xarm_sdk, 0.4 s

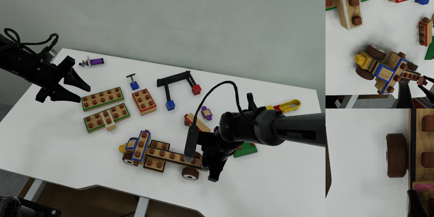R 247 -100 88, -1 17 -98, 100 -4 -2, 30. L 312 263 226, 19 -62 -76, 47 -63 62, 38. Camera 21 -22 643, 56 12 -82, 21 -98 0
right.set_servo_cartesian([247.3, -99.8, 88.5, -179.1, -10.0, 87.4])
right.set_gripper_position(259)
left.set_servo_cartesian([312.0, 263.1, 225.9, 140.7, 9.6, 28.8])
left.set_gripper_position(320)

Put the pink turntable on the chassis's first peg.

right.set_servo_cartesian([249.1, -98.1, 86.2, -179.6, -10.2, 87.3])
right.set_gripper_position(0)
left.set_servo_cartesian([312.0, 263.1, 225.9, 140.8, 9.5, 28.8])
left.set_gripper_position(315)
